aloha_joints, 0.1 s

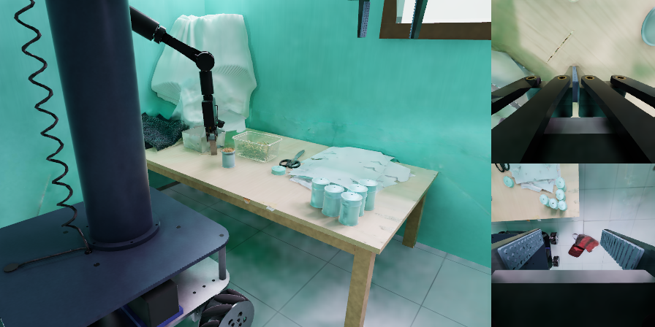R joints 14 -8 -114 94 102 16, 316 -492 444, 3 2 -100, 2 -100 -1, 84. L joints 36 93 -28 -70 56 11, 492 205 16, 5 -5 -100, -73 -68 -1, 0. Camera -319 -758 452, 67 65 -36, 70 -72 0
[0.628, 1.619, -0.487, -1.221, 0.971, 0.192, 0.00, 0.247, -0.145, -1.996, 1.646, 1.774, 0.281, 1.00]

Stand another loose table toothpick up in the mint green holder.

[0.638, 1.616, -0.527, -1.181, 1.027, 0.146, 0.00, 0.247, -0.145, -1.996, 1.646, 1.774, 0.281, 1.00]
